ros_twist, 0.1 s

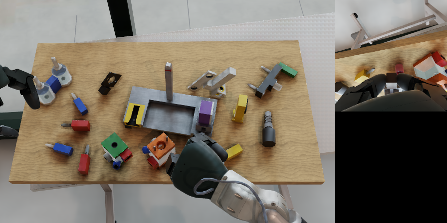R 242 -30 135, 46 -8 -88, 23 97 3, 14, tips -25 69 121, -23 90 120, -53 37 50. L 279 261 248, -34 -59 -73, 92 -37 -13, 50, tips 22 51 121, 23 108 118, 49 35 46. Camera 1 3 803, 46 3 -89, 1 -100 -3

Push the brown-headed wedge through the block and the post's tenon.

right_twist: {linear: {x: 0.025, y: -0.005, z: 0.012}, angular: {x: 0.00, y: -0.02, z: 0.01}}
right_gripper: {position: 0.000}
right_thumb: {thumb_x: 0.000, thumb_y: 0.000, thumb_z: 0.000}
right_index: {index_x: 0.000, index_y: 0.000, index_z: 0.000}
right_middle: {middle_x: 0.000, middle_y: 0.000, middle_z: 0.000}
left_twist: {linear: {x: 0.000, y: 0.000, z: 0.000}, angular: {x: 0.00, y: 0.00, z: 0.00}}
left_gripper: {position: 0.056}
left_thumb: {thumb_x: 0.000, thumb_y: 0.000, thumb_z: 0.000}
left_index: {index_x: 0.000, index_y: 0.000, index_z: 0.000}
left_middle: {middle_x: 0.000, middle_y: 0.000, middle_z: 0.000}
